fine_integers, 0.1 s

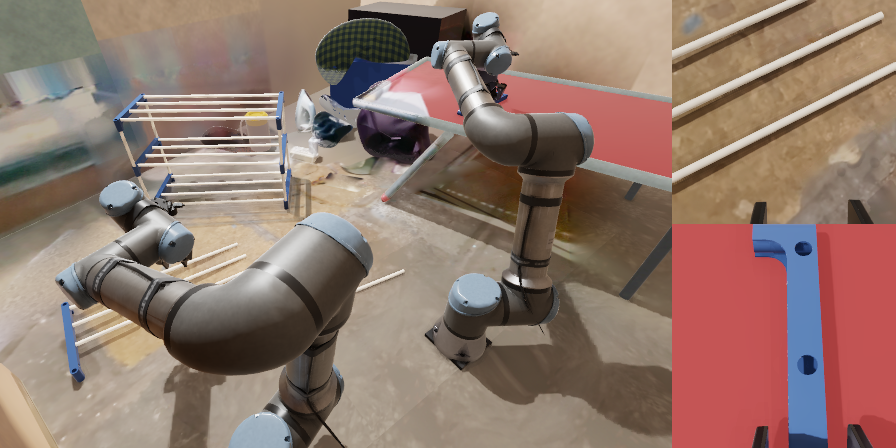R 458 -885 450, 5 -46 -89, -99 -11 0, 44. L 529 290 247, 30 -16 -94, -45 -89 0, 45. Camera -271 322 926, 63 -45 -63, -58 -81 -1
45759,-88541,44976,20690,-18526,5039,4428,52924,29043,24666,29326,-7007,5159,4529

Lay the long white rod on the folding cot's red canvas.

45486,-87631,47247,20687,-18525,5031,4507,52920,29034,24661,29324,-7004,5156,4468
